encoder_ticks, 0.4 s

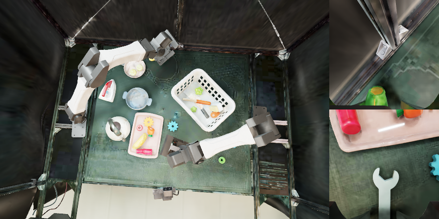R joints 27 119 84 -38 13 38, -151 -71 13, 10 33 -94, 96 -29 0, 46. L joints 36 133 103 -29 -12 5, 360 72 23, 49 -26 -83, -73 -64 -22, 61. Camera -155 15 1030, 21 1 -98, 4 -100 0
2356,3408,2999,1611,2193,2479,46,2452,3557,3216,1720,1907,2099,61

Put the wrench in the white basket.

2355,3416,2996,1614,2190,2484,1,2452,3566,3230,1709,1905,2094,18
